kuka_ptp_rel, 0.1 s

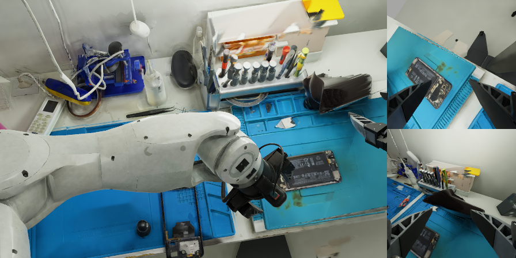R joints -108 -70 137 -115 -7 37 73, 359 -388 181, 75 33 -58, 41 -91 1, 80. L joints 19 -81 15 -91 -8 15 -46, 255 -182 66, -19 -45 -88, -53 79 -29, 79. Camera 95 13 851, 39 -7 -92, -18 -98 0

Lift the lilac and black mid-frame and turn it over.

L: PTP_REL {A1 -2.28, A2 1.25, A3 2.26, A4 -1.83, A5 4.77, A6 -4.57, A7 -3.95}
L: GRIP(79.6)
